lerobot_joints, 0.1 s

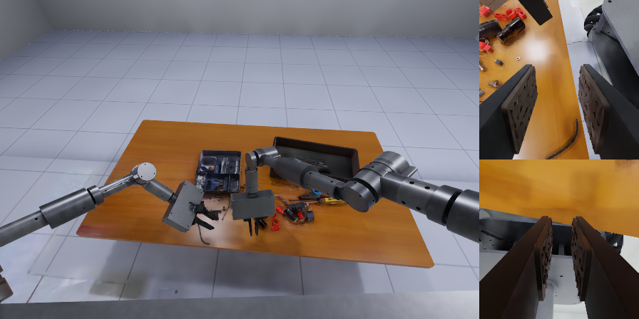R joints 165 -114 -86 4 21 81 20, 456 -58 77, -39 -4 -92, 10 -99 0, 13. L joints 58 93 -55 -65 -80 60 79, 464 96 137, -18 -69 -70, -97 25 0, 29. Torso joints 17. Base. Camera 88 -4 896, 66 -1 -75, -2 -100 -1
{"right_j1.pos": 165.4, "right_j2.pos": -114.0, "right_j3.pos": -86.0, "right_j4.pos": 4.0, "right_j5.pos": 21.0, "right_j6.pos": 80.9, "right_j7.pos": 19.6, "right_grip.pos": 17, "left_j1.pos": 57.7, "left_j2.pos": 92.9, "left_j3.pos": -54.9, "left_j4.pos": -64.6, "left_j5.pos": -79.9, "left_j6.pos": 59.6, "left_j7.pos": 79.5, "left_grip.pos": 38, "t1.pos": 17.1, "forward.pos": 0.0, "left.pos": 0.0, "turn_left.pos": 0.0}

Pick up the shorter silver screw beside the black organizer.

{"right_j1.pos": 165.4, "right_j2.pos": -114.0, "right_j3.pos": -86.0, "right_j4.pos": 4.0, "right_j5.pos": 21.0, "right_j6.pos": 80.9, "right_j7.pos": 19.6, "right_grip.pos": 17, "left_j1.pos": 57.7, "left_j2.pos": 92.9, "left_j3.pos": -54.9, "left_j4.pos": -64.6, "left_j5.pos": -79.9, "left_j6.pos": 59.6, "left_j7.pos": 79.5, "left_grip.pos": 36, "t1.pos": 17.1, "forward.pos": 10.4, "left.pos": 0.0, "turn_left.pos": 0.0}
